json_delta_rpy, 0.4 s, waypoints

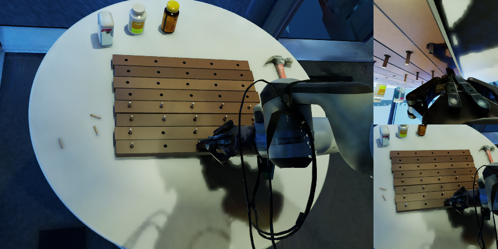R 503 -55 43, 25 67 -70, -94 34 0, 4. Camera 105 192 850, 48 -22 -85, -6 -98 21

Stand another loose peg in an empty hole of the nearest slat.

{"arm": {"position": {"x": -0.6, "y": 0.8, "z": 0.5}, "grip": 0.20}}
